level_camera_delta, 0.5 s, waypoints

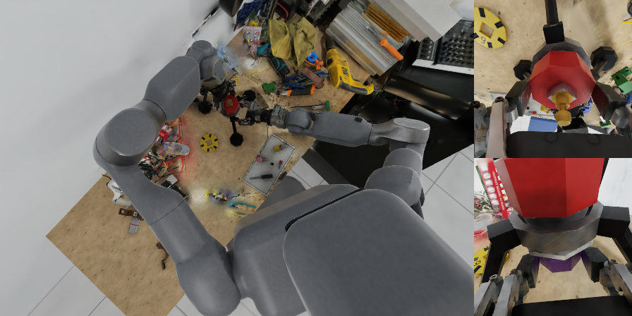R -25 1031 325, -90 36 25, 27 2 96, 54. L -28 952 326, 23 97 -12, 48 -1 87, 70. Camera 1094, 0 99 12, 100 0 0

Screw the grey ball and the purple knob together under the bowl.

R500500500500500500459 L500500500500508500459
